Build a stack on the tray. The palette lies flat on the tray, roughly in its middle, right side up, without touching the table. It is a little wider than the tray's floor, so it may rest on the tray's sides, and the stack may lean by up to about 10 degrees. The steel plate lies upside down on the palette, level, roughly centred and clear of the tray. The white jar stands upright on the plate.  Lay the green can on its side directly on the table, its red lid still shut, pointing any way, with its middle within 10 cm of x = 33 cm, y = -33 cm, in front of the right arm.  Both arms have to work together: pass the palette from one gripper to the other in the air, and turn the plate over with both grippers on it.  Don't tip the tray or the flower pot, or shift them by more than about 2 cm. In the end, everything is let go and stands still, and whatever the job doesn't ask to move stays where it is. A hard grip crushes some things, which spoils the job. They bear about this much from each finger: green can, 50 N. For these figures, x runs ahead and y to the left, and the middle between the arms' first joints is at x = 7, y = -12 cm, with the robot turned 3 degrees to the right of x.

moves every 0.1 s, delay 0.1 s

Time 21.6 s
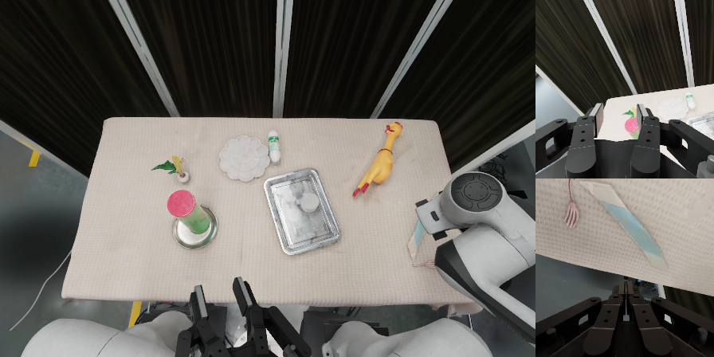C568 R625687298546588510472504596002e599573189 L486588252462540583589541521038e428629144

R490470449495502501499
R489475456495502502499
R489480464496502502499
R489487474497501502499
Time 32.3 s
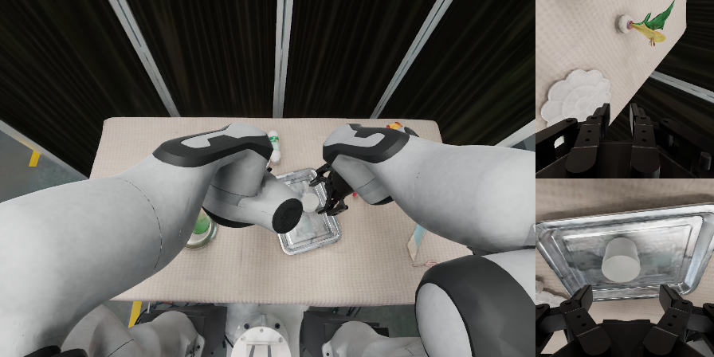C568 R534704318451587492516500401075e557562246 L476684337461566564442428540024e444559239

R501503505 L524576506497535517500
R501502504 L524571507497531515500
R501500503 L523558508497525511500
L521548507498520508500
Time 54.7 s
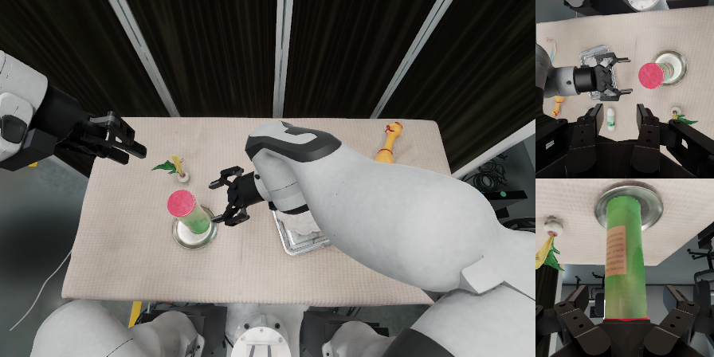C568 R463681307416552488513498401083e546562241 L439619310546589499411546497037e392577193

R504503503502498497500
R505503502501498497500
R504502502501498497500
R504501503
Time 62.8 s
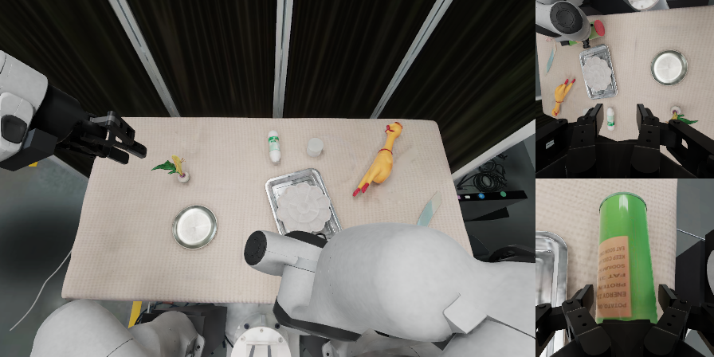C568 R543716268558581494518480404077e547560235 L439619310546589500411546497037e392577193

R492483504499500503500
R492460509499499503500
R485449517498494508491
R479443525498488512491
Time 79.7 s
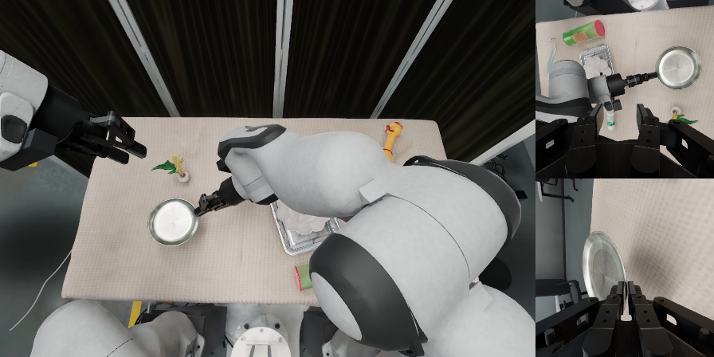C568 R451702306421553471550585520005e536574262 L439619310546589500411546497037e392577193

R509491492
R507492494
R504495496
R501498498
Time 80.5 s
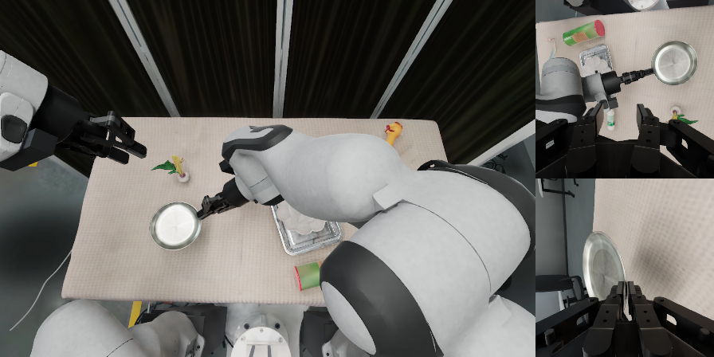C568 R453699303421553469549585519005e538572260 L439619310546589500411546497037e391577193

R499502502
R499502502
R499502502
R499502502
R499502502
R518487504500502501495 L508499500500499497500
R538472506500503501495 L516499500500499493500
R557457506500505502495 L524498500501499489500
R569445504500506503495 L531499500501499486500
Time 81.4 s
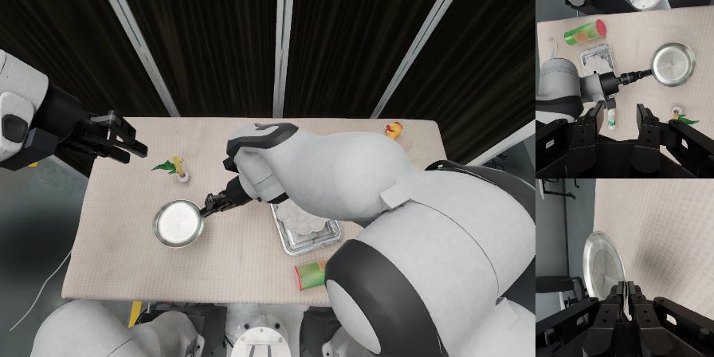C568 R460696306420552470549585517005e542570257 L441618311548588500413548496037e391577193

R573439501500507503495 L533500499501499484500
R572438497500506503495 L533501498501499484500
R570439494500506503495 L533500498501499484500
R567441494500506503495 L533500498501499484500
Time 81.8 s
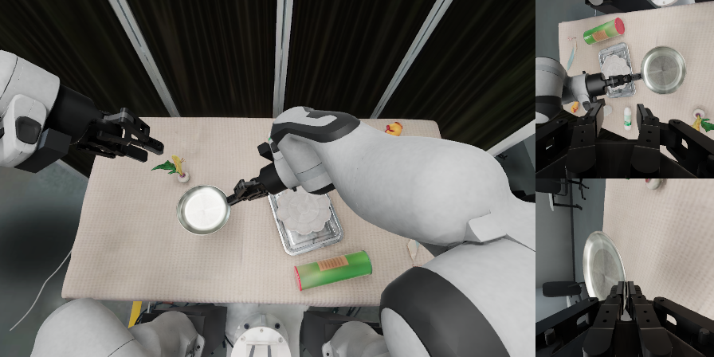C568 R481680309417549475547587514005e551563245 L450618311559581501419559497037e388579193

R566442494500507503495 L533499498501499483500
R565442495500507503495 L533499498501499483500
R559439496500507503495 L532499498501499483500
R553435497500507503495 L532499497502499484500
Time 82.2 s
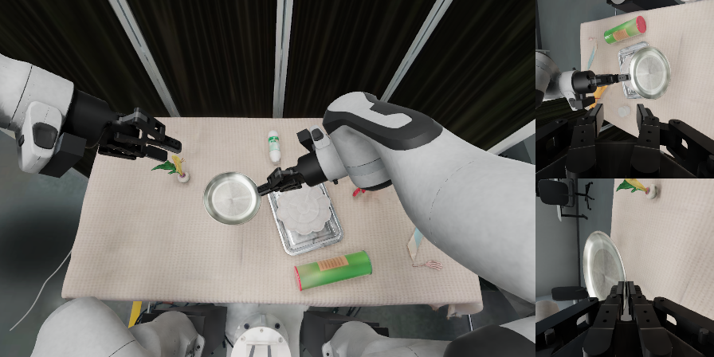C568 R501664311414547481546588511005e559558231 L458617311569572502428569496037e385582193

R541429498501507504495 L531499498502499484500
R531424499501508504495 L531498498502500484500
R520426500501507504495 L531498498502500484500
R514429501501506503495 L530498498502500483500
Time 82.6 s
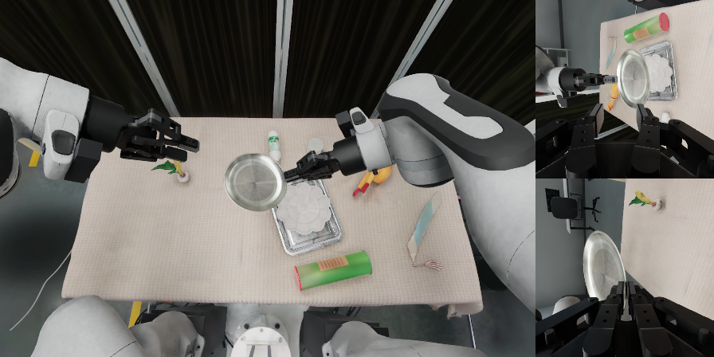C568 R512648312411544487544590508005e562557219 L466617311577564504436577496037e382584194

R509443501500505503495 L522499498502500487500
R506456501500503502495 L513500498502500491500
R504473499 L506500499502500494500
R503485498 L503499500502500496500
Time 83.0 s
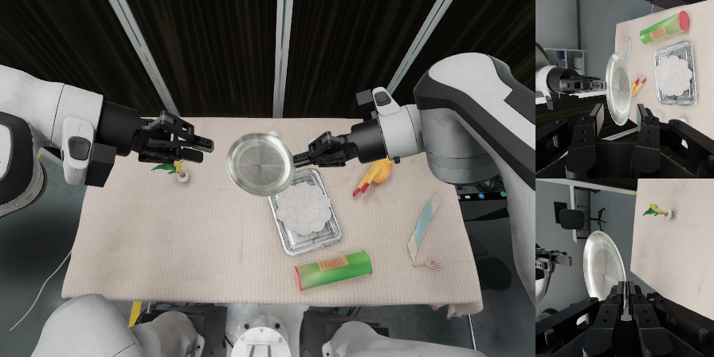C568 R515631313410543493543590506005e563557208 L472616311582557504443582496037e379586195

R502491498 L502500500502500496500
R501493499 L502501500501500497500
R501493499 L501502500
R501494499
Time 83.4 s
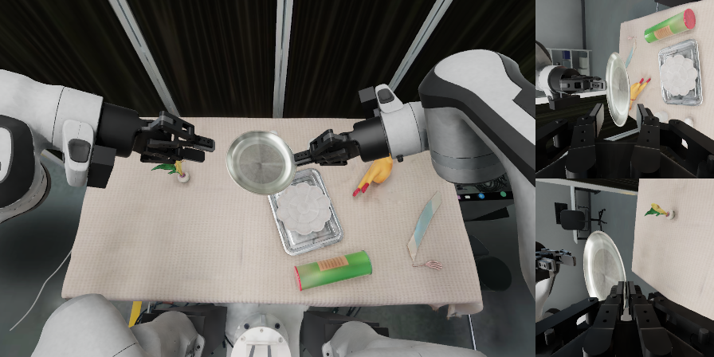C568 R515630313410543493542590506005e563558207 L473616311584554504446584497037e379587195

R501495500
R500497500
R498498499
R498499499
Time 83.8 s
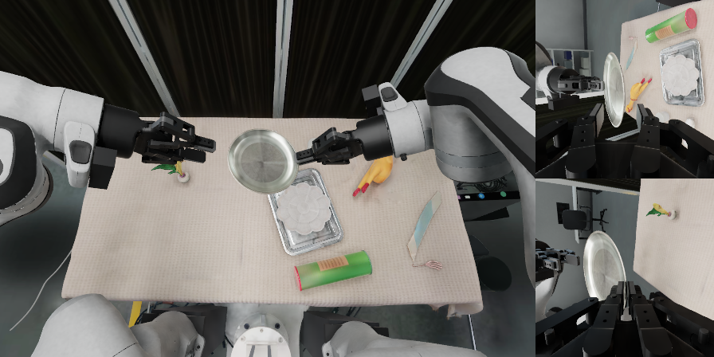C568 R516629313410542493542591506005e563558207 L473616311584553504447585498037e378587195

R498500499
hold
hold
hold
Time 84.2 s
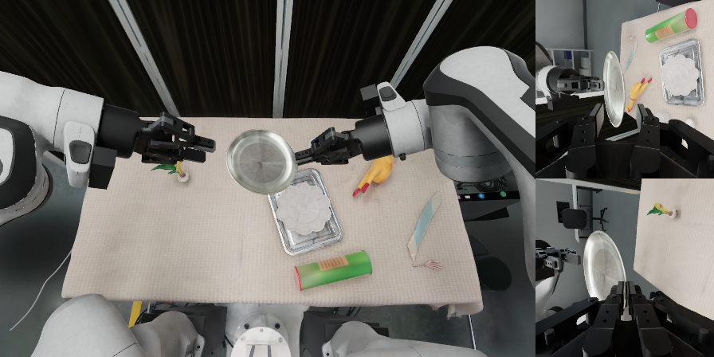C568 R515629313410542492542591506005e563558207 L473616311584553504447585498037e378587195

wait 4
L508507496501499500500
L517514494502498499500
L526519494503498499500
L531522495
L529518497
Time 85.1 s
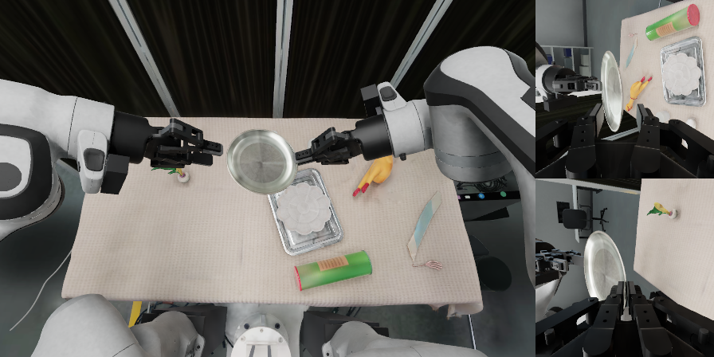C568 R515629313410542492541591506005e563558207 L478621310584553507447585498037e379587195

L526514499
L519508501500501499463
L513504502500501500463
L509501503500501500465
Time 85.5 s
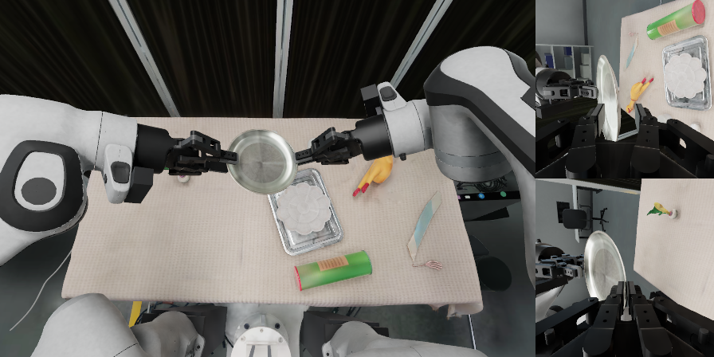C568 R515629313410542492542591506005e563558207 L482624309585552508447585498030e378587196

L506500504500500500474
L506500504500500500483
L506500503500501500492
L506499502500501500495
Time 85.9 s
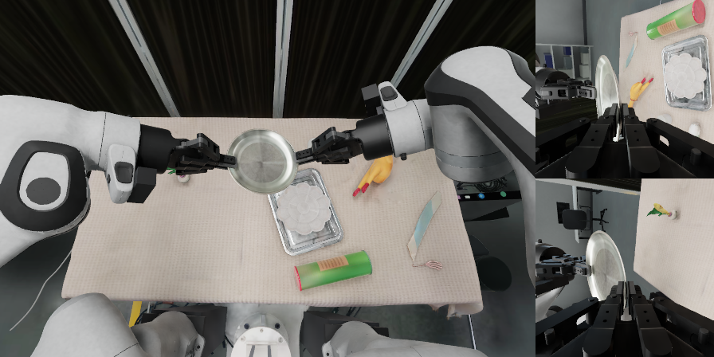C568 R516628313410542493542591506005e563558207 L483625309584553508447585498005e378586197

R498502499 L506497501
R497502499 L505496501
R496501499 L504495501
R496501499 L504495501
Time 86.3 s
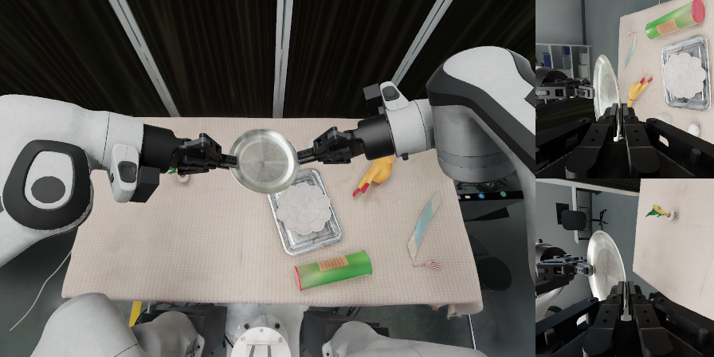C568 R517628313410542493542591506005e564558207 L484626310584553508447585498004e379585198

R495501498 L503495500
R495501498 L503495500
R495501498 L502496499
R495502498 L502496499
R494502498 L502496499
R494502498 L502496499
R494502498 L502496499
R494502498 L502496499
R494502498 L502496499
R494502498 L502496499
R495502498494499500495 L502496499496500498496
R495502498489498500495 L502496499490499498496
R495502498480497499495 L502495498481498497496
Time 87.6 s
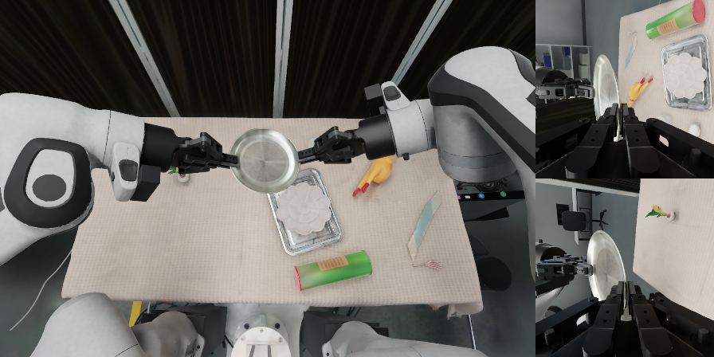C568 R517628313410542493542591505005e564558207 L484626310584553507447585497004e379585199

R495501499473495498495 L502495497474497497496
R495501501466493498495 L502494498467496497496
R494501504462492498495 L501494499463495497496
R494502505459491498495 L501495500460494497496
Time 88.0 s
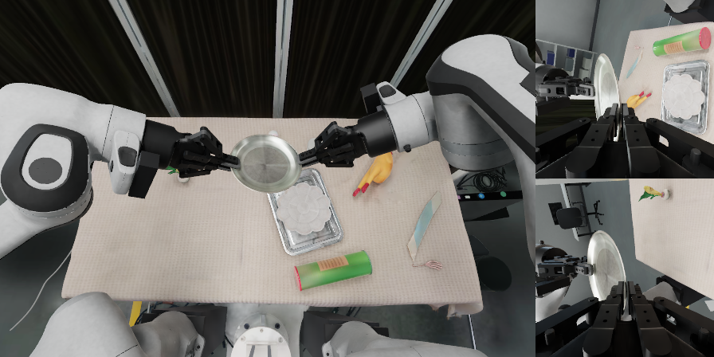C568 R517628312411542482544588484005e564557213 L484626308586550497450583476004e380582202

R494503506458491498495 L501495500459494497496
R494504507458491498495 L501495500459494497496
R495503507458491498495 L501494500459495497496
R495503506458491498495 L501494500459495497496
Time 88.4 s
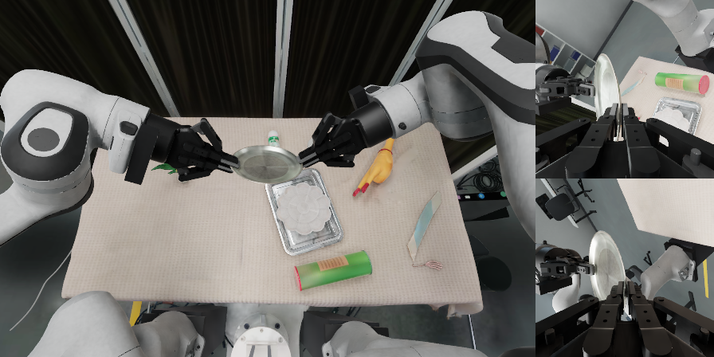C568 R517628312413532463547575454005e563558229 L484626308589543484456569443004e383577209

R495503506458491497495 L501493500459495497496
R495502506458491498495 L501493500459495497496
R494502507458491498495 L501492501459495497496
R493501508458492499495 L500491502459495497496
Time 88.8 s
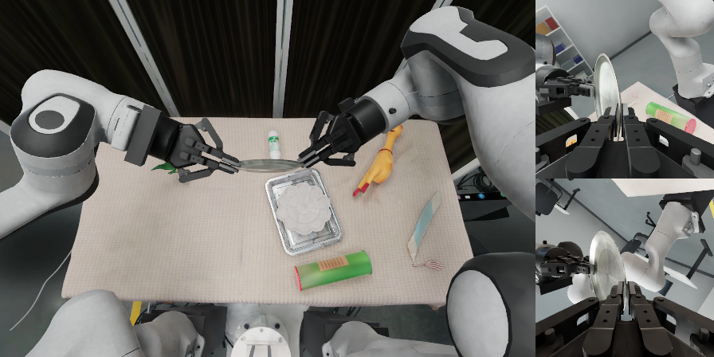C568 R518629312417515446554545429005e563562246 L485625307592530473463538415004e386573216

R493501508459492499495 L499491502459495497496
R493501508459493499495 L500490502459495497496
R494501508459493499495 L500490502460495497496
R494501508459493499495 L500490503460495496496
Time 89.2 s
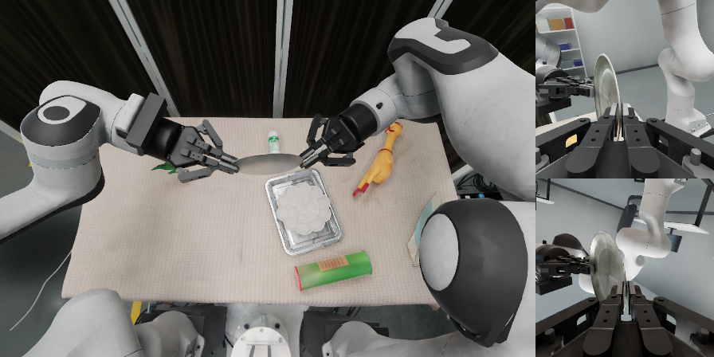C568 R518629312421494439560513421005e562568258 L485625307594515469468502405004e389571221

R493501509459494499495 L500491503460495496496
R493502508459494499495 L500491503460495496496
R494502508459494499495 L500492502460495496496
R494503506459494498495 L500493500459495495496
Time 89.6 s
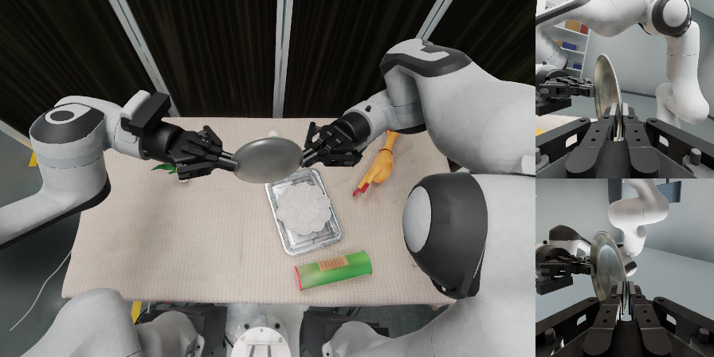C568 R518629313423475441563484424005e563572265 L485623308596502471473470408004e391570224

R494503504459494498495 L500494499459495495496
R493504502459495498495 L499494498459495494496
R493503502459495498495 L499494497459495494496
R492503501459495498495 L498494497460495494496
